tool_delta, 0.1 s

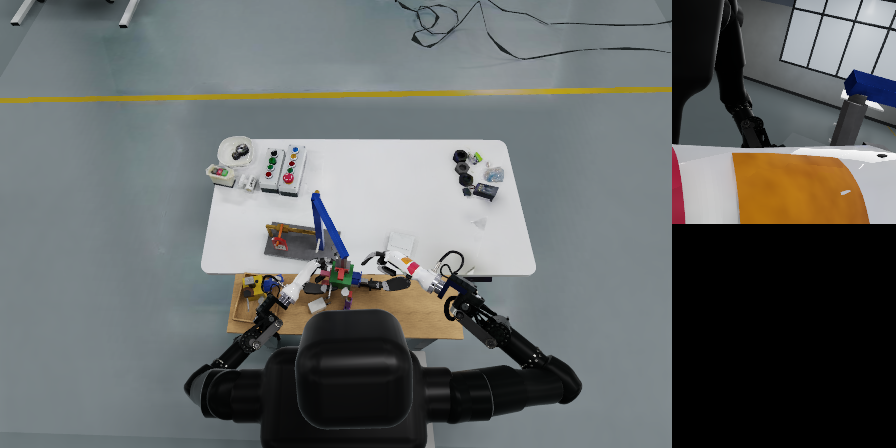R 79 924 305, -95 -2 -30, -29 -26 92, 49, tips -71 105 182, -80 180 200, -69 120 144, -87 119 134, -108 124 126. L -3 1080 347, 97 -16 -18, 18 -2 98, 63, tips -1 128 174, 1 211 182, 17 144 132, 32 153 122, 53 161 116. Camera 1237, 0 90 44, 100 1 0

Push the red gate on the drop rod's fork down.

R501493514507494487506t500500500i500500500 L500500500500500500485t500499500i500500500
